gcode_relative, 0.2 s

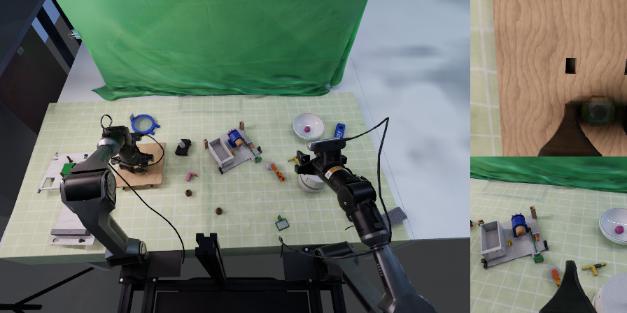R 259 -222 258, 80 25 -55, 26 -96 -6, 49. L 312 346 39, -1 0 -100, 10 -99 0, 44. Camera -136 -10 934, 49 0 -87, 1 -100 0

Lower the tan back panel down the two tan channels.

T1 G91 G1 X0.0 Y0.0 Z0.0 A0.0 B0.0 C0.0 S47.4
T2 G91 G1 X0.0 Y0.3 Z0.0 A0.0 B0.0 C0.0 S13.6
